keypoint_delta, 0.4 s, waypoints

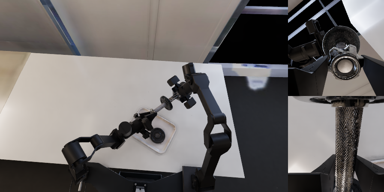R 194 764 363, -24 96 15, 59 26 -76, 20. L 62 760 254, 81 2 59, -33 83 44, 42. Camera 914, 1 90 43, 100 -1 0

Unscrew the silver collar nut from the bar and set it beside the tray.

R500500500512505485488495515 L497501503527465463478530528
